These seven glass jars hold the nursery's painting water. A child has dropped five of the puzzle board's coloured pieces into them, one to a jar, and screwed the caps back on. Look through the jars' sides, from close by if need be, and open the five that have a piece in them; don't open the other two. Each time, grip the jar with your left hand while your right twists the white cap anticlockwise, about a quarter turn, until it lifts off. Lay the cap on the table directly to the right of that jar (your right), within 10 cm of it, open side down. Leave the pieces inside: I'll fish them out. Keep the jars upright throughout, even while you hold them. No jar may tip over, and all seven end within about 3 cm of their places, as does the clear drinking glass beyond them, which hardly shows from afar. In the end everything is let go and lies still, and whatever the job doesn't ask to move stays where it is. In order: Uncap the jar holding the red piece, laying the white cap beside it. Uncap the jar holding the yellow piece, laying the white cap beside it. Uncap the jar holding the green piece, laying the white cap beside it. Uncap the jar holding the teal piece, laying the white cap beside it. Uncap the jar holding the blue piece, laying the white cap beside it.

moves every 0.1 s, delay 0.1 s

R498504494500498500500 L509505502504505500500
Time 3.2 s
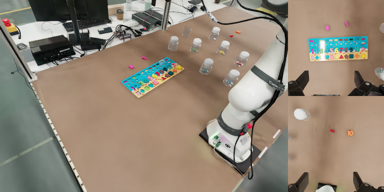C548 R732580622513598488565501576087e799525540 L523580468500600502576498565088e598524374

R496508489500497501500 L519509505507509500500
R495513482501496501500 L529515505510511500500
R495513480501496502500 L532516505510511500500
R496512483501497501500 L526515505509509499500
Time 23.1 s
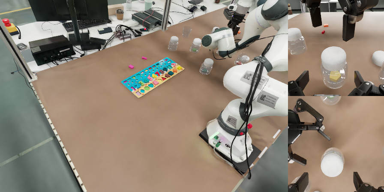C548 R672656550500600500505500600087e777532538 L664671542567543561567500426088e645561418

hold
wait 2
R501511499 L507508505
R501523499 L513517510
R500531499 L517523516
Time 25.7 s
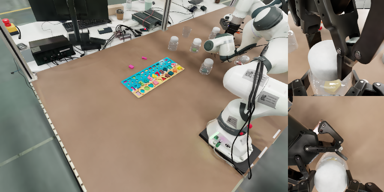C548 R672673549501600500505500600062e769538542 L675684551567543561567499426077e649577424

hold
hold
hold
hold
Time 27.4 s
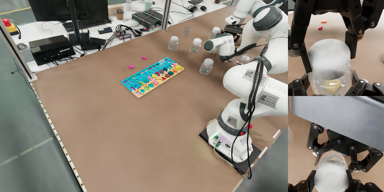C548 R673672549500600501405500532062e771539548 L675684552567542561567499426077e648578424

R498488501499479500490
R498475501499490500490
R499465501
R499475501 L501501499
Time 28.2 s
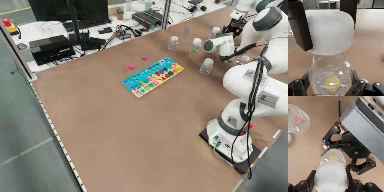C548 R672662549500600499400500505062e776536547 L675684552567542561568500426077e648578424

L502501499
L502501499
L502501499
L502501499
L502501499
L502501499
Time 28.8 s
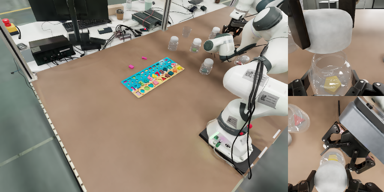C548 R672661549500600499400500505062e776536547 L675684552567542561568500426077e648578424

L502501499
R511500509500505500490 L502501499
R522499518500510500490 L502501499
R529498524500512501490 L502501499
R528497521500513501490 L502501499
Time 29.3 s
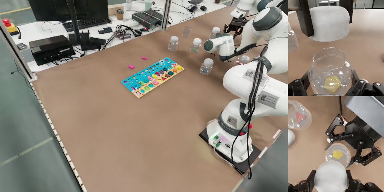C548 R678661555501600500401501514062e779534546 L675684552567542561568500426077e648578424

R522499514500510500490 L502501499
R518511513500511500490 L502501499
R516524511500513501490 L502501499
R512523509500510501490 L502501499
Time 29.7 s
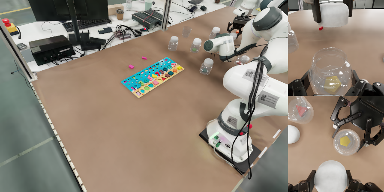C548 R687663561501600500405501531062e784531544 L675684552567542561568500426077e648578424

R503525503500509501490 L502501499
R496528499500512500490 L502501499
R497532499500510500490 L502501499
R498530501500509501490 L502501499
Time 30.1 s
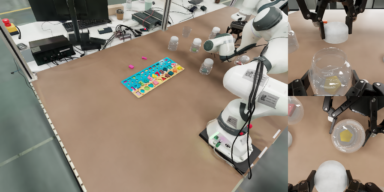C548 R689674562501600499411501546062e781534548 L675684552567542561568500426077e648578424

R498522502501509501490 L502501499
R498520499501507500490 L502501499
R498519498500506500490 L502501499
R497514501500505500490 L502501499
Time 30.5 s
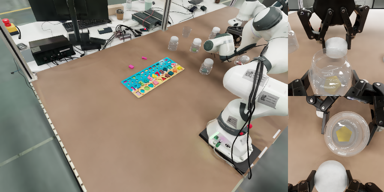C548 R689683563501600499417501556062e776538552 L675684552567542561568500426077e648578424

R498511501500504501490 L502501499
R498509499501504501490 L502501499
R499509499501505500490 L502501499
R499509499500505500490 L502501499
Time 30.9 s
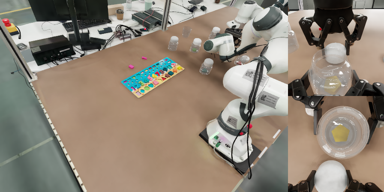C548 R689688563500600500421500561062e773541553 L675684552567542561568500426077e648578424

R498508500500504500490 L502501499
R499507501500503501490 L502501499
R499504499500501500526 L502501499
R499503499500500500526 L502501499
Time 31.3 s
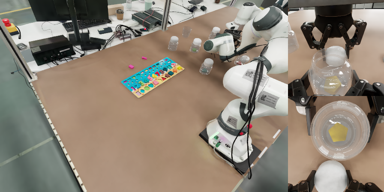C548 R689690563500600500424500565062e772542553 L675684552567542561568500426077e648578424

R499502500500500500526 L502501499
R499502500500500500519 L502501499
R499502500500501500509 L502501499
L502501499
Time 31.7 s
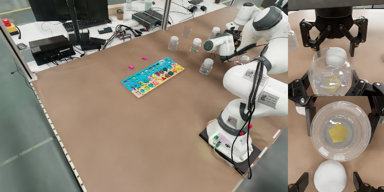C548 R689690563501600500424501565087e771542554 L675684552567542561568500426077e648578424

L502501499
L502501499
L502501499
L502501499
L502501499
L502501499
R500491499 L502501499500500500514
R500481500 L502501499500500500512
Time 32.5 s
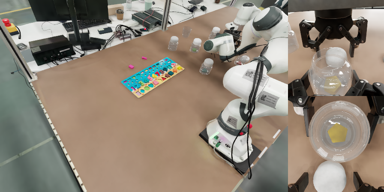C548 R689691563501600500424500565087e772542553 L675684552567542561568500426077e648578424

R501468499 L502501499500500500512
R503462499 L501499499500500500507
R503476498 L500495501
R502477498499505500500 L497491497
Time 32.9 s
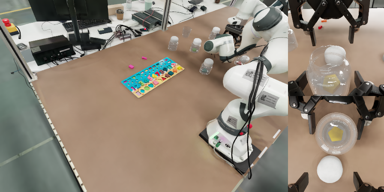C548 R688679563500600501425500566087e777536549 L675685551567543561567500426088e649578424

R500474498499510501500 L493488493
R501475499500507501500 L494488493
R497474497500510501500 L491484490
R490476496498516502500 L487481487
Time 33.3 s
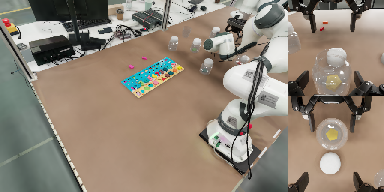C548 R687669563499600501433499574087e781532544 L673681550566543561568500426088e648573423

R479473498499517502500 L479473485
R476477495500516500500 L476470485
R481491495500511500500 L484481490501500499500
R479497500500511500500 L483484493
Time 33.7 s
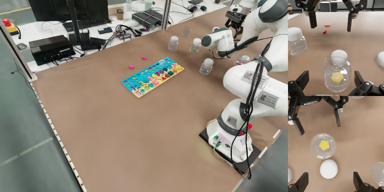C548 R679660561496600500452498587087e781531542 L664672545566543561568500427088e645564420

R474497500499515501500 L479483495
R476497496500511501500 L480482496
R478498497500511500500 L479481496501500498500
R475498499500515501500 L477484498
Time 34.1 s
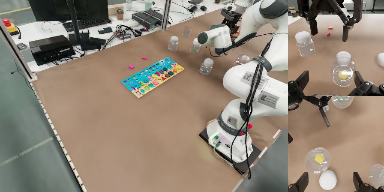C548 R670659561495600501468498595087e776535544 L656666544566542562568501427088e641559418

R476498498500510501500 L480487499
R477499498500510500500 L478484500500500498500
R475497498500515501500 L477484500
R476496498500511501500 L480486500
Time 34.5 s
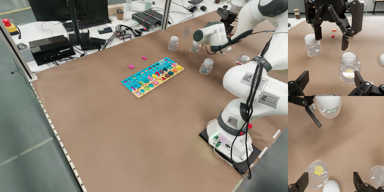C548 R660658560493600502487497599087e770539545 L646661544566540563569500428088e638556418

R477499497500511500500 L478484500501500498500
R474498499500515501500 L476485500
R476497499500510501500 L479487500
R476498497500510500500 L476489499
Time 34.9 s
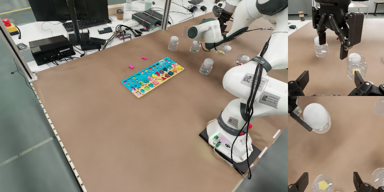C548 R649657559491600503505497600087e764544545 L636655545566539564570501428088e634555418

R474497499500515501500 L474494499501500498500e484497503
R476497498500511501500 L478495500e485498503
R477499496500511500500 L476502499
R474497499500515501500 L476510499500500499500
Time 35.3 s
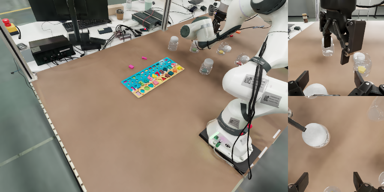C548 R639657558491599504523498597087e757550544 L625653545566537565570500428088e628554420

R476497498500511501500 L481510499
R477499493500511500500 L482514499
R478498495500513500500 L485516500501499499500
R477496494500510501500 L486519499
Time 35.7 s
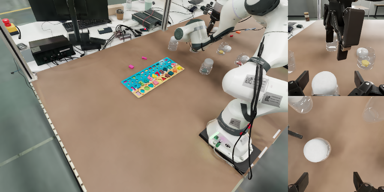C548 R629656557490599506541498591087e751556542 L617659544566537565570500429088e625558423

R482499493500509501500 L488515499
R487499496500510501500 L491509500
R488498495500509500500 L493508501501500499500
R490499494500507500500 L494508500
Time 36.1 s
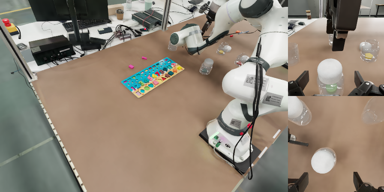C548 R622656554489599508554499584087e746563539 L612665544566537566571500429088e622562426

R492499497499505500500 L495506500
R495499498499505500500 L496504500
R495498496499505500500 L497503501501499499500
R495499494500505500500 L496504501
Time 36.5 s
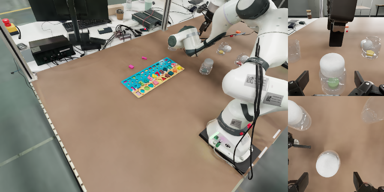C548 R619656553490599509561499579087e744567537 L609668543566536566571500429088e621565428

R495499494500506500500 L496505500
R496500497499505500500 L497503500
R498499498
L501498501
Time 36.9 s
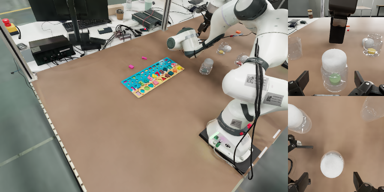C548 R617656551490599510566499575087e742569535 L608671543566535567571500430088e620566429

L501498501
hold
hold
hold
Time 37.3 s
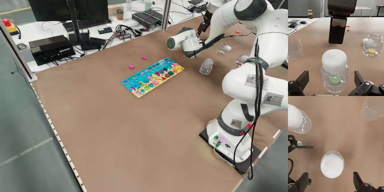C548 R617656551490599509567500575087e742570535 L608670543566535567571500430088e620566429

hold
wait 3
R499512501 L506508504
R497523502 L512518509
R495530502 L515524514
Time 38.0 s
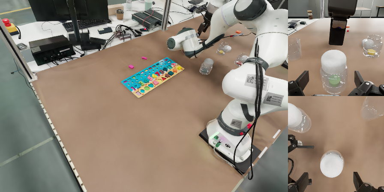C548 R617658551491599509566500575087e742570535 L610672544566535567571499430088e620568429

R495525502 L513521515
R497516501 L509513513
R497512501 L507510509
R497512501 L506511507
